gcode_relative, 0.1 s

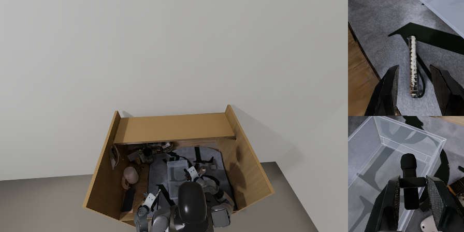R 281 -16 122, 68 45 -58, 55 -83 1, 28. L 132 218 69, 67 -30 -67, -49 -86 -10, 35. Camera -93 65 1111, 69 2 -72, 1 -100 -2

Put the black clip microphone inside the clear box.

T1 G91 G1 X-0.9 Y12.2 Z-5.0 A-0.2 B0.3 C0.7 S0.0
T2 G91 G1 X0.0 Y0.0 Z0.0 A0.0 B0.0 C0.0 S35.6
